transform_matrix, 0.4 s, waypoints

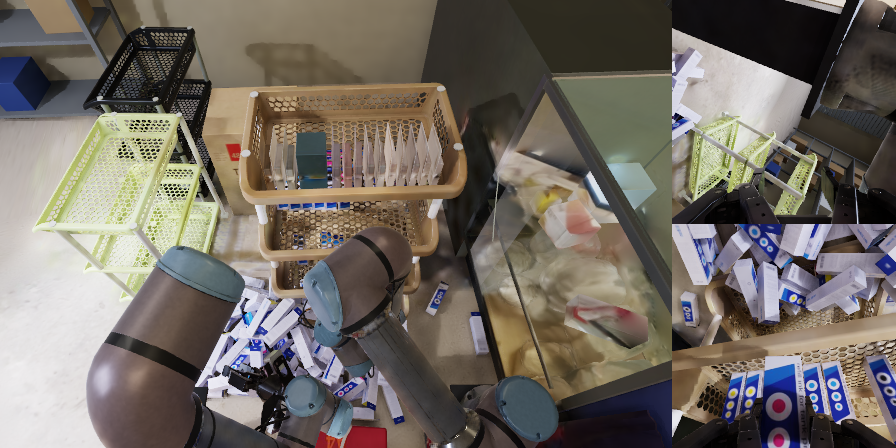R 423 -56 -131, 73 -19 -65, 24 97 -2, 41. L 118 238 37, 41 87 -27, -29 41 87, 60. Camera -114 -22 1028, 56 0 -83, -1 -100 -1
right matrix: -0.636 0.239 0.733 0.423 0.145 0.971 -0.191 -0.056 -0.758 -0.016 -0.652 -0.131; gripper: 0.041
left matrix: -0.865 -0.286 0.412 0.118 0.279 0.409 0.869 0.238 -0.417 0.866 -0.274 0.037; gripper: 0.060

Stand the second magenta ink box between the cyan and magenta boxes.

right matrix: -0.520 -0.009 0.854 0.521 -0.017 1.000 0.001 -0.080 -0.854 -0.014 -0.520 -0.159; gripper: 0.000
left gripper: 0.059
